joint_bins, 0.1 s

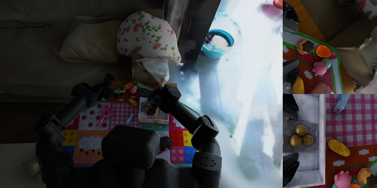R joints -46 -21 61 -69 9 34 59, 492 -71 17, 3 36 -93, 100 -7 0, 72. L joints -48 33 -60 -73 47 39 -9, 588 127 63, 49 -41 -77, -64 -76 0, 58. Camera -39 -16 1307, 44 -1 -90, 1 -100 1

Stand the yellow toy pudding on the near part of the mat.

128 128 128 127 128 129 128 246 128 128 128 128 128 128 128 178
